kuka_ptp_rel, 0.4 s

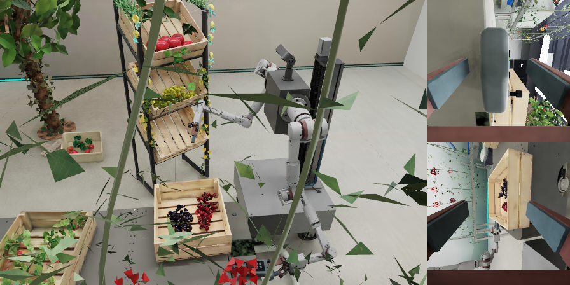R joints 121 -96 -72 -79 57 97 10, 540 -85 279, 25 91 -33, 0 -34 -94, 77. L joints -85 -87 -12 -58 -93 94 28, 220 715 19, 98 18 0, 0 0 100, 77. Camera 582 1624 1419, -8 -82 -56, -99 10 0

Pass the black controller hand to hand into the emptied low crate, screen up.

R: GRIP(77.9)
L: PTP_REL {A1 -0.31, A2 -0.03, A3 0.14, A4 -0.10, A5 0.19, A6 -0.28, A7 0.02}
L: GRIP(78.1)
